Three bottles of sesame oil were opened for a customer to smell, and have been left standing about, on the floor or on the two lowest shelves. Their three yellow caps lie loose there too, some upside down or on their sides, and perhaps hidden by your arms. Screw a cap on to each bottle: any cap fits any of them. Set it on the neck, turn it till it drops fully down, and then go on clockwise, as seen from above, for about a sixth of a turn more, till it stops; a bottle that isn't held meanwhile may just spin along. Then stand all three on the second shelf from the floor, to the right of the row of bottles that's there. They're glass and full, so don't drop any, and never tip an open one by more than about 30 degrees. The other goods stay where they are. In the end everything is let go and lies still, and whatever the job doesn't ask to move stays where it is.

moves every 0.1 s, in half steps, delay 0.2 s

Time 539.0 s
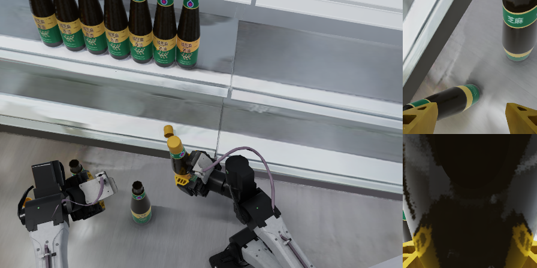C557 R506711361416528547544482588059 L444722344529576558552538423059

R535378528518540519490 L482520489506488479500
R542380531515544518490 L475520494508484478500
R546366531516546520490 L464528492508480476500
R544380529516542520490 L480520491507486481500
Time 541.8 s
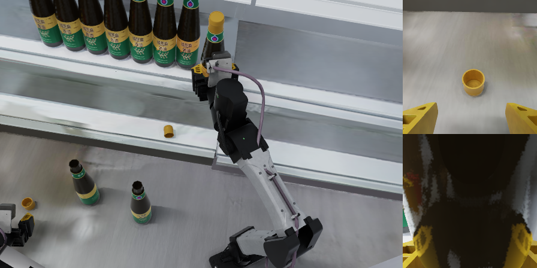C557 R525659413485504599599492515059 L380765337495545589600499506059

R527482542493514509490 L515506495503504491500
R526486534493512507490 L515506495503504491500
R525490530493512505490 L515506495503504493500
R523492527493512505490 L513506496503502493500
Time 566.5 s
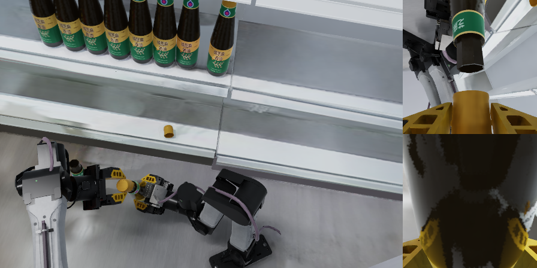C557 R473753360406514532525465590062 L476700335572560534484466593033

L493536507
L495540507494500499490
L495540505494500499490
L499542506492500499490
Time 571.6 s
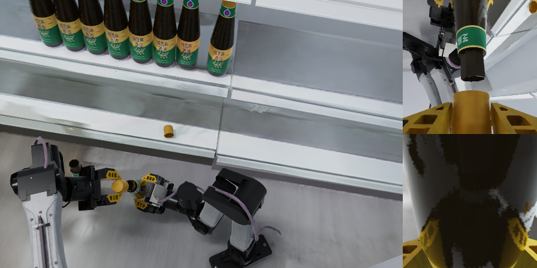C557 R473753361406514532526465590062 L473703336573560533484468593032

L504518510
L506518509
L510516510
L514518512
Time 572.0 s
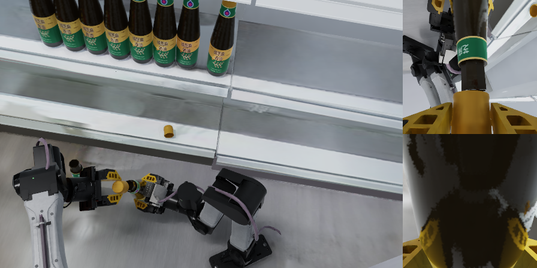C557 R473753361406514532526465590062 L472706337573560534484467593032

R498496500 L518520511495498509490
R498492498 L520520509490496514490
R495490497 L514520510489492520490
R495490497 L506520509487490520490
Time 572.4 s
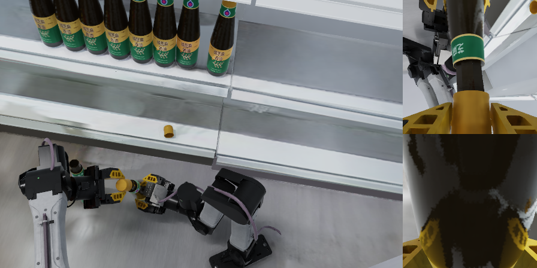C557 R474754361407516534527465590062 L475708339574559533485466593032

R495492497 L503520508488490522490
R495492495 L503522508486490525490
R495490495 L504520510488492526490
R495492497 L501510508493492519490
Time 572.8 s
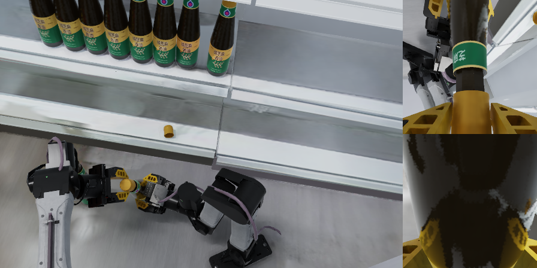C557 R474754361407516534526464590062 L476712340567567532485470594032

R495492497 L499506508496494513490
R498494500 L497500509499494508490
R498496502 L497498509499496508490
R498496502 L497498507499496508490
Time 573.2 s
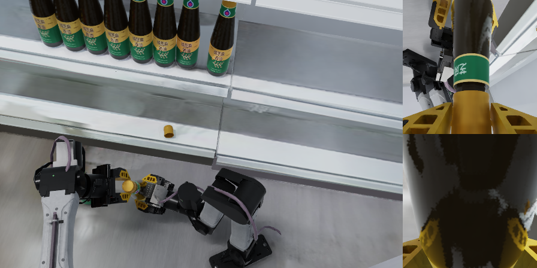C557 R473754361407515532525465590062 L477713340564571531485472595032

R498496502 L497498507499496508490
R498496502 L497500507501496506490
R498496502 L497500507
R498496502 L497500505
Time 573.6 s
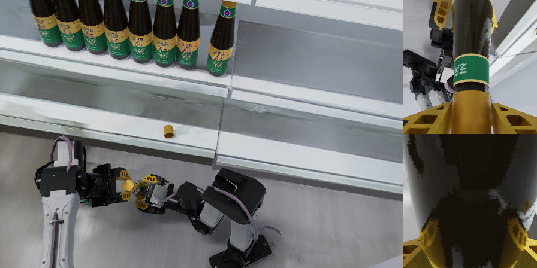C557 R473754361407515532526465590062 L477713341562572531485473595032

R498496502
R498496502
R498496502
R498496502
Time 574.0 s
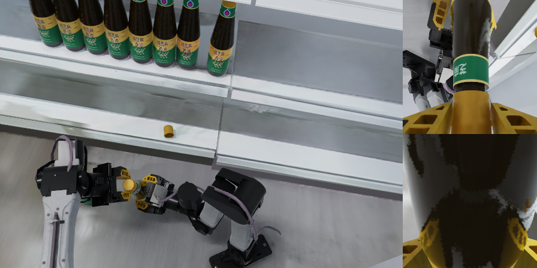C557 R473754361407515532526466590062 L477713341562572531484473595032

R498496500 L498498500500500502535
R498496500 L498498498500500502535
L499496496501500504527
L505490493500500502500
R502506502 L507490493500498510500
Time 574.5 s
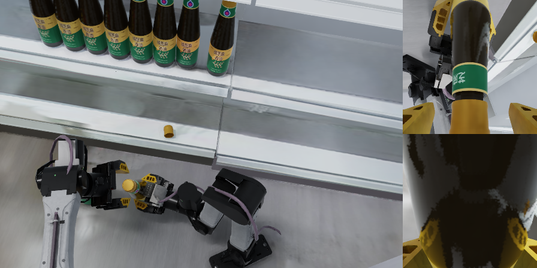C557 R473752361406513532526465590062 L476714341559575532484472595066

R502506502 L507488491499494516500
R502506502 L506488489496490525500
R502506502 L502488489495486531500
R502506502 L498490488496484535500
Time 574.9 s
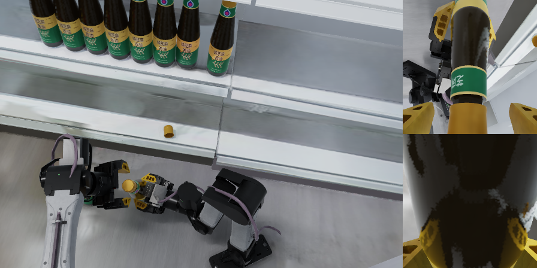C557 R473752361406513532526465590062 L476715342553579532485472595066

R502506502 L494494489496480537500
R502506502 L490496490495480539500
R502506502 L488494490495478539500
R502504502 L487496494497478541500
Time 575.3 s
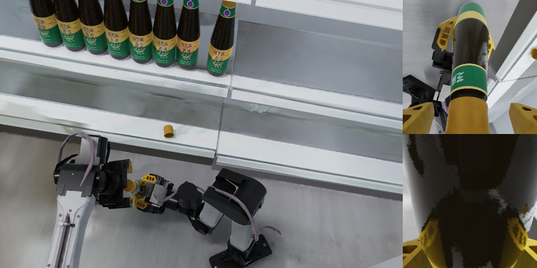C557 R473752361406513532526465590062 L477716342535588532486471595066

R502506502 L485504496495478541500
R502504502 L483508497493482530500
R502504502 L484506499495486517500
R502504500 L487502496497492507500
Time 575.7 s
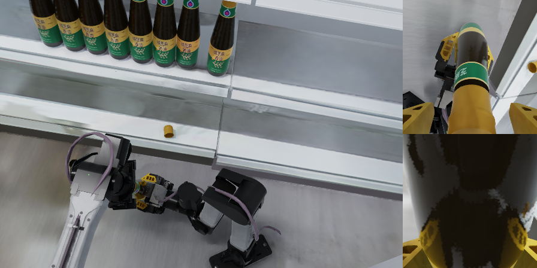C557 R473752361406513532526465590062 L477716341512594533485469594066

R502504500 L495500495
L501502492
L501500492
L501500494
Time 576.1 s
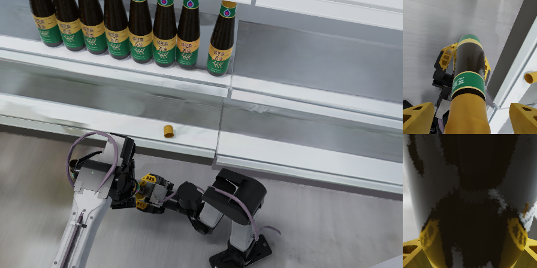C557 R473752361406514532526465590062 L475716342508594533483469593066

hold
hold
hold
hold
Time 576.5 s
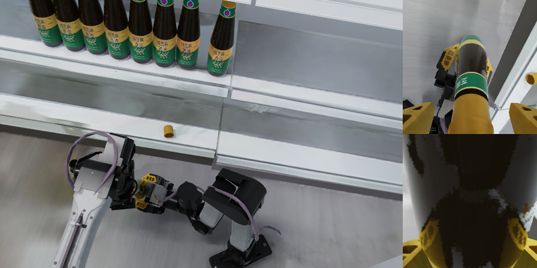C557 R473752361406514532526465590062 L475716341508594532482470594066

hold
L508500501500500500460
L513500502500500500460
L510500500500500500460
L506502501500500500468
L506502501500502498469
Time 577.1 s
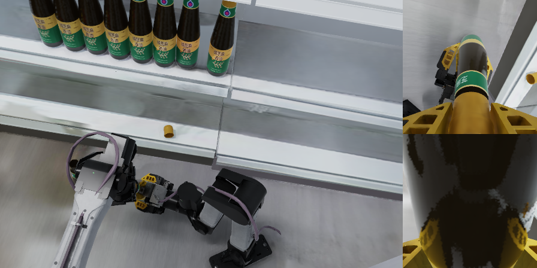C557 R473752361406514532526465590062 L475716341507594532482469594032

L507504503500502498469
L507510505
L507516507
L508522509
L507528507
L507532505
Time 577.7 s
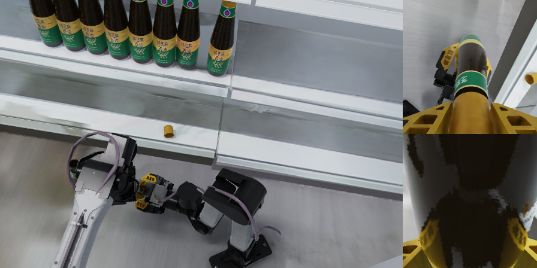C557 R473753361407514533527466590062 L476716342507594533482468593032

R497498496 L507534505
R495494495 L505530503
R495492495 L504526501496508503490
R495490493503494504490 L504524499497514505490
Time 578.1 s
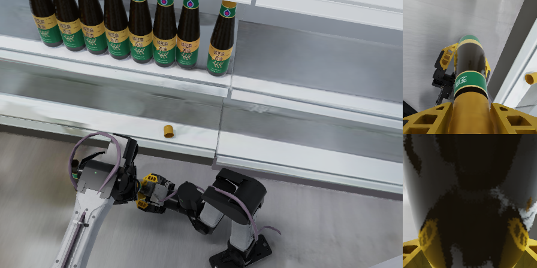C557 R474754362408516535528466590061 L476718343508594533482468593032

R495490493503494504490 L504524499498536514490
R495490493503494504490 L504524499502560522490
R495490493 L504524499504588534490
R495490493 L504524499505608542490
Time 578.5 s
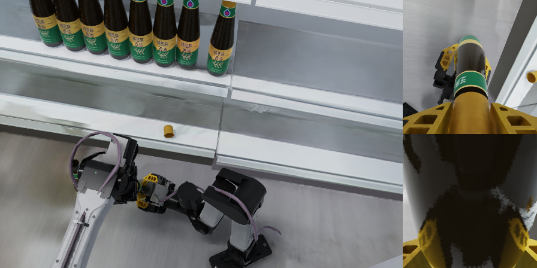C557 R474754362408516535528466590061 L476718343508594534492467594032

R495492495 L504526499506620548490
R495492495 L504526501506628550490
R495492497 L504526501507630552490
R498494498 L502526502507632552490
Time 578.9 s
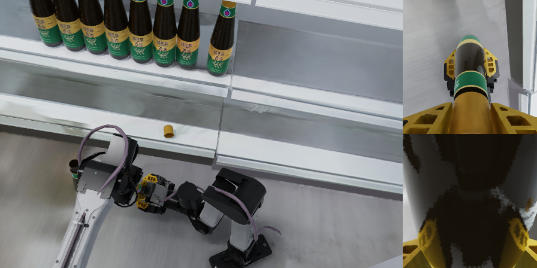C557 R474754361407516533526465590061 L474718341507593535545466582032

R498494498 L502526502507632552490
R498494500 L500526502507632554490
R498494500 L500526502507632554490
R498494500 L498528500507630554490
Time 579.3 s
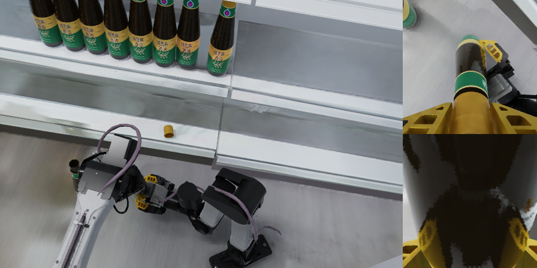C557 R474754361407516533526465590061 L472719341508593536590478537032

R498496502 L496528501507630554490
L494526501507628554490
L494522501509628553490
R501500504 L492522503509628553490
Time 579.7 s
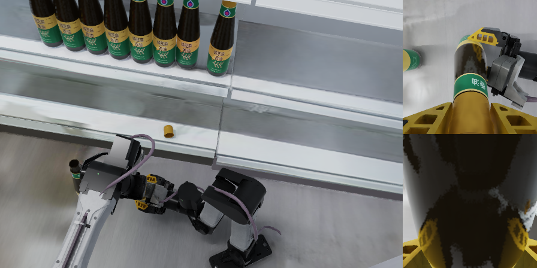C557 R473753360406515531525465590061 L470719342509593536597500476032

R501498504 L492522501509628553490
R499498504 L490520502509628553490
R499498504 L490520502509628555490
R498498502 L490520502511628555490
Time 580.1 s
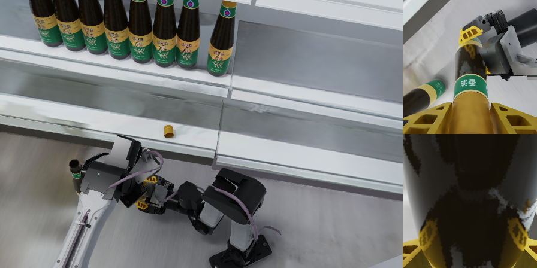C557 R473754361406515532525465590061 L469718345510593536563522425032

L490520502511630555490
L490518500511630555490
L490518500511632555490
R494502487496492499490 L500500500500500500490
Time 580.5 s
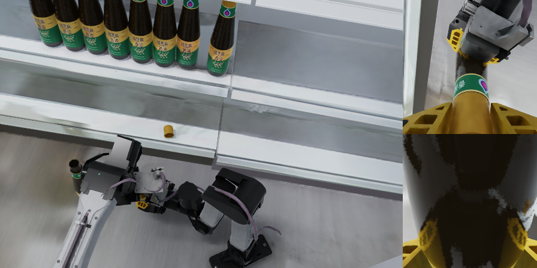C557 R474753363408514537530464588061 L470717349512592537510536407033

R493504481494488499490 L500500500500500500490
R493504481494488499490
R499498496 L499496508504504501490
L500496510506506501490
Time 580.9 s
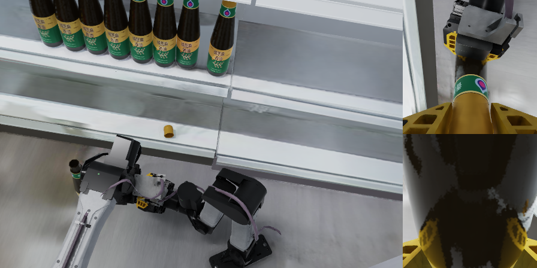C557 R473753361407515533527465590061 L470717348511593536502536407033

L500496510507506503490
L500496510507506503490
L500496510507508503490
L500502512504498499490
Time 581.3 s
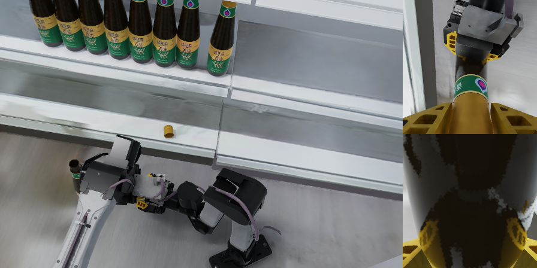C557 R473754361407516533526466590061 L470717348511593536502536407033

L502506514503490495490
L502506514504496499490
L502506514506506501490
R501496504 L502506514508530511490
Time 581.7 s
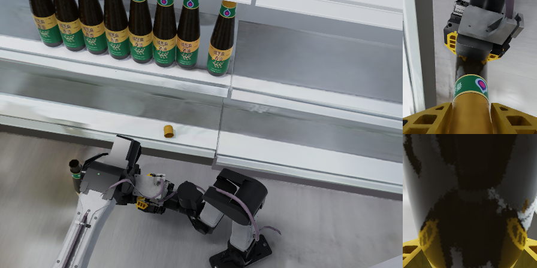C557 R473754361407516532525466591061 L470718348511593535503535407033

R501496504 L502506514512552520490
L502506514514586532490
L502508510516616544490
R496504489498492500490 L500500500500500500490
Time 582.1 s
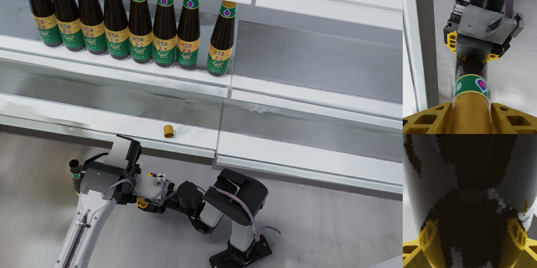C557 R474753362408515535528465589061 L470717349512592537499537407033

R496504487498492500490 L500500500500500500490
R496504489500494500490 L500500502499492496490
L500498510
R501502504 L500498510
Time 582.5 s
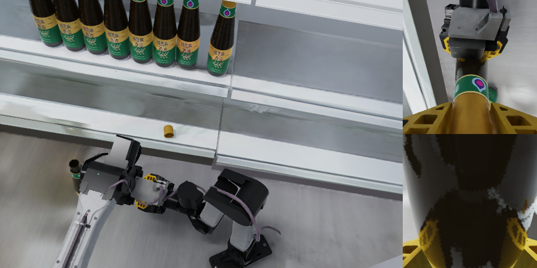C557 R473753361407516532526467591061 L471717348512593535485537408032

R501502504 L500500510
R501502504 L500500512
R501502504 L500500512
R503504504 L500500512504500499529
R501502504 L500500512504500499529
R503504506 L500500510504500499523
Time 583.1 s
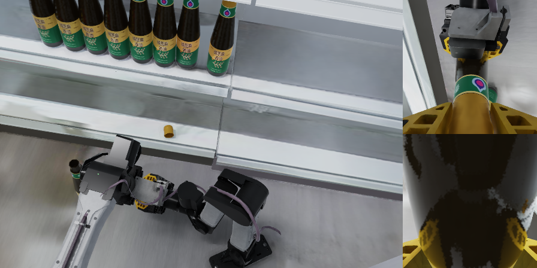C557 R473753360406515531525467591061 L471717348512593535485537408037

R514528522498514490490 L498504502
R514528524498516490490 L498502502
R514526524498516490490
R514526522498514490490 L497476492
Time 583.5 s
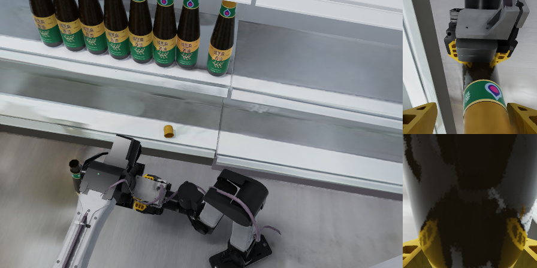C557 R471749358404510527522466591061 L471716349512592537485538409060

R512522520499512492490 L495448481
R509512515499510496490 L486428480507488493500
R508504511500508498490 L480422487514476485500
R513478518496514503490 L474426490515464479500
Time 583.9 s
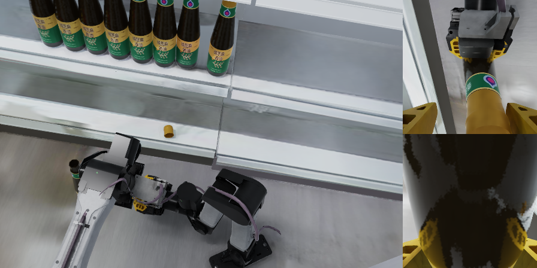C557 R472752359405514529523465591061 L470711348512592537485538409060

R518454523493518505490 L471422487518456475500
R527420530494522513490 L477428486518456475500
R531384539496528527490 L483442483514460473500
R533386541495530527490 L485454486510464476500
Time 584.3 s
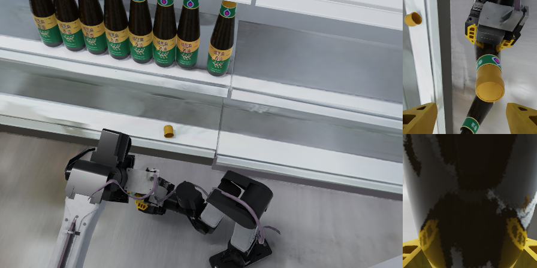C557 R474754361408520534526467591061 L466703348512589545502545411060

R539396536492530526490 L488464492508464476500
R541394536492532526490 L491466497508466476500
R541380538495534529490 L492466501508466476500
R528394534497526529490 L493470497507472481500
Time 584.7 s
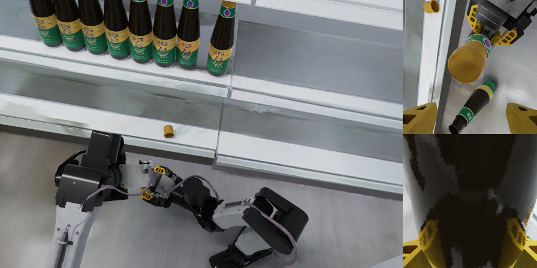C557 R482742365413517547541472587061 L463698348512585552523548415060

R528384534499526529490 L498476502505472481500
R532384531498528527490 L499480508503470481500
R540372532501530528490 L499482516505468481500
R529378529503526530490 L498488513502474486500
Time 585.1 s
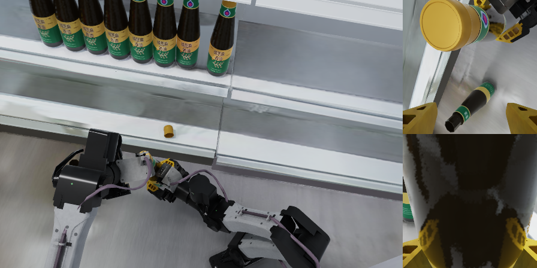C557 R488734368419517557553476582061 L463695349512582555538548421060

R535376526505526528490 L499496516500472486500
R542380521502526524490 L502498522499470484500
R552372521502528526490 L505500528499466482500
R540380520505524528490 L503500518500474486500
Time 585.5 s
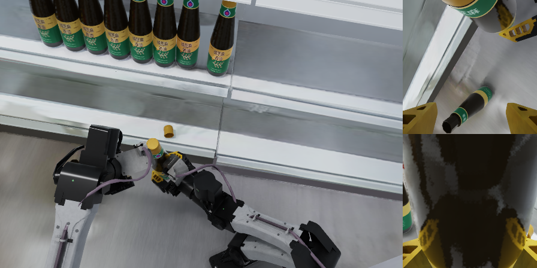C557 R493724370426515565562479575061 L463695353511581558551546427060

R543374517507524529490 L508502521500472486500
R551380514504524524490 L512502524500470486500
R561376512504528524490 L516510532497468484500
R548384510506524525490 L510506523498474488500
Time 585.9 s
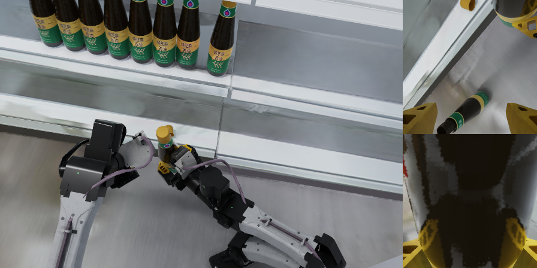C557 R499714372433513573570481569061 L464697357509580559563542434060

R552380507509524527490 L510506525500472486500
R558384506506524523490 L516506532502470486500
R566380507506526521490 L519512539501466484500
R554390505508522523490 L513512526498474488500
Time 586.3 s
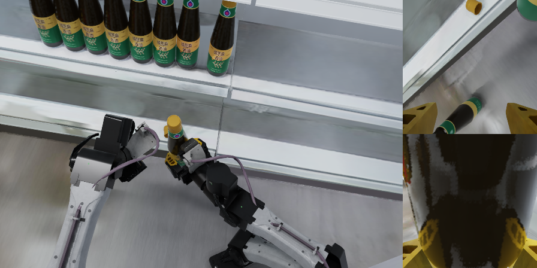C557 R505704373439511579577482562061 L466700361508580559571537440060

R557386502510522525490 L513514526500472488500
R563390499508522523490 L516510534502470487500
R573388500506526521490 L521516541502466486500
R559398498508520523490 L515516530500472488500
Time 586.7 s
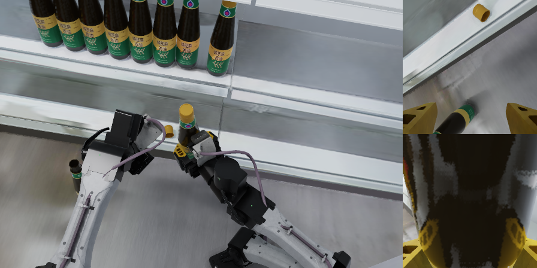C557 R512694374447509584583483554061 L469703367506580560580532450060

R560394498510522523490 L513518530502470487500
R566398497508524521490 L516516534504468487500
R573394500507526519490 L523528541502466487500
R559408500510522521490 L517526530500472490500
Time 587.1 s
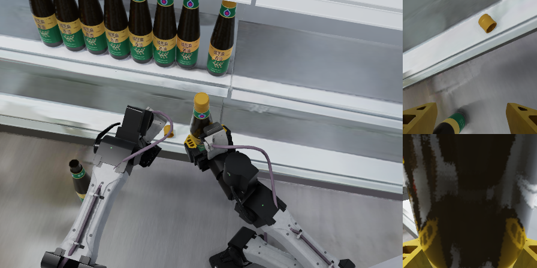C557 R520684374455507589588485545061 L473707373503579561588527461060

R559408498510522521490 L516524532502472489500
R560412498507522517490 L518520533506468489500
R571402500509526517490 L523532541506466487500
R555416499509520517490 L517528528502472489500
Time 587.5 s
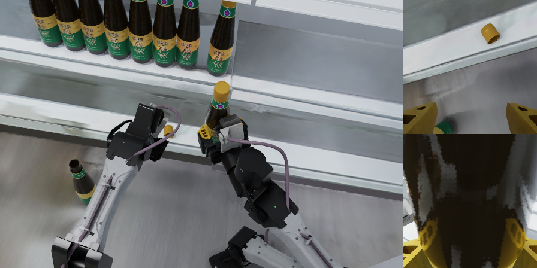C557 R529673374465503594593487535061 L477713379500578562594522472060

R555418499509520517490 L515528528502472489500
R556420505509522515490 L518528531506470489500
R563412510509526515490 L527536540508466486500
R547428502509518515490 L519532525503472491500
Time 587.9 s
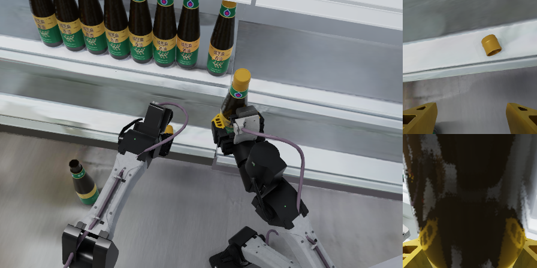C557 R539661376478499598597489522061 L481719386497576565598515486060

R540436520509512515490 L519536525505470491500
R537444540508510513490 L522532535510468488500
R531448551508508513490 L526536536510466486500
R508466561506498511490 L525546528506468487500
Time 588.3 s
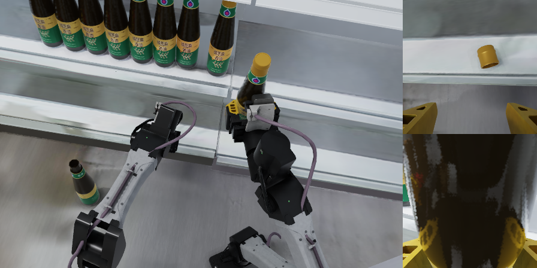C557 R548653380493496600599491507061 L486726392494574567600509499060

R497476563506490509490 L523544529508468488500
R495478556508490509490 L518530523510470490500
R496484558506488509490 L513522514507476493500
R499482555508490511490 L505514507505482495500
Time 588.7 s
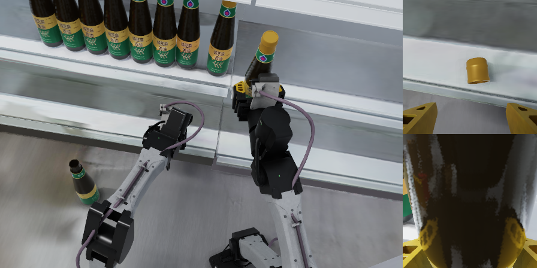C557 R551654393497499600600491503061 L491734397490573568599503511060

R502486560504492511490 L501504504504486497500
R501492565498492511490 L498502500502490500500
R503488562492492512490 L500502498500492502500
R503476552492492512490 L500502498500494502500
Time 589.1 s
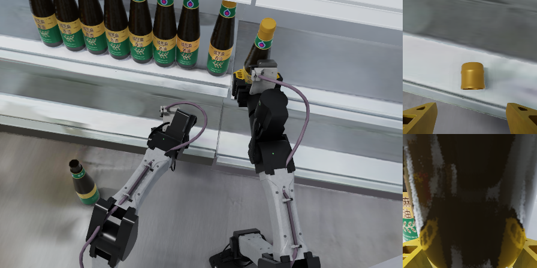C557 R552658406495501600600492505061 L492736398488571569598499518060

R503480540492494512490
R501484532491494510490
R500488524491496510490
R501490520493496509490
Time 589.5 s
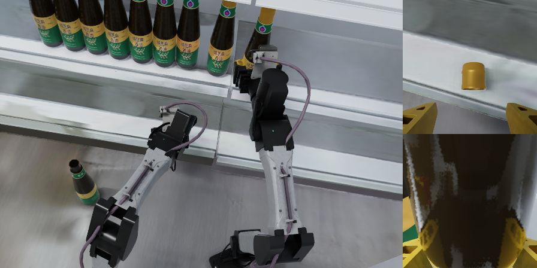C557 R553659416494510599600495507061 L492736398487571569598499520060

R501492518495498509490
R502496512495498509490
R502502510495498509490
R501506508495498507490
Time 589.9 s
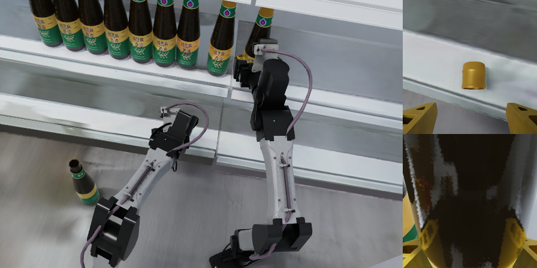C557 R553660420493514599600497507061 L492736398486571569598499521060

R502510510495498507490
R502512510495498505490
R501512508495498505490
R501512508495500505490
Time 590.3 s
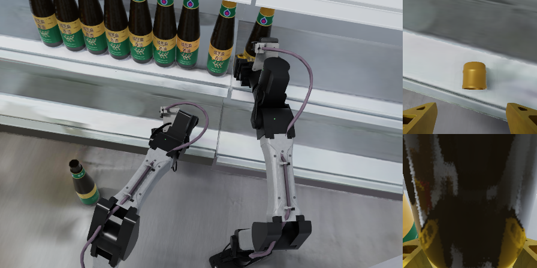C557 R553660420493514599600498508061 L492736398486571569598500521060

R501512508495500505490
R501512508495500505490
R501512508495500505490
R499512506495498505490
R499510504
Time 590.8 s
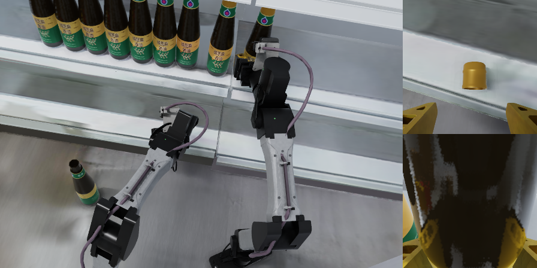C557 R553660420493514599600499508061 L492736398486571569598500521060

R499510504
R498510502
R498508502
R498508502
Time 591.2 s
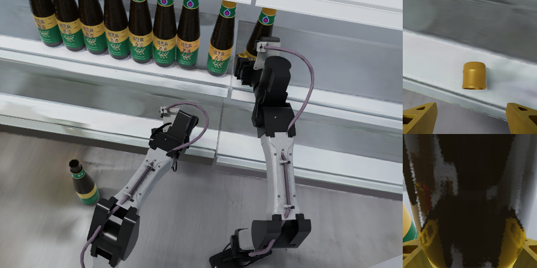C557 R553660421492515599600501508061 L492736398486571569598500521060

R498508502
R498508502
R498508502
R498508502
R498508502
R498508502
R498508502
R498508500
R498506500
R498506500
R498506500
R498506500
R498506500
R498506502
R498506500498500498519
R498506500498500498519
R500506502500500498516
